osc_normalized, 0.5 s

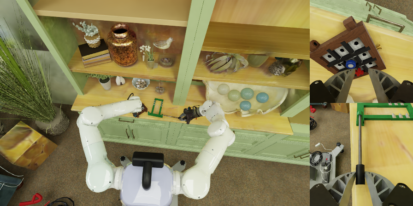R 528 -205 36, 8 64 -76, 99 -13 -1, 13. L 578 175 67, 43 14 -89, -24 97 3, 21. Camera -100 -33 1222, 54 3 -84, 7 -100 1

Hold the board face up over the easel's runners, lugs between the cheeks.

[0.000, 0.000, 0.000, 0.000, 0.000, 0.000, 1.00, -0.053, 0.046, 0.010, -0.010, -0.053, 0.356, 0.44]
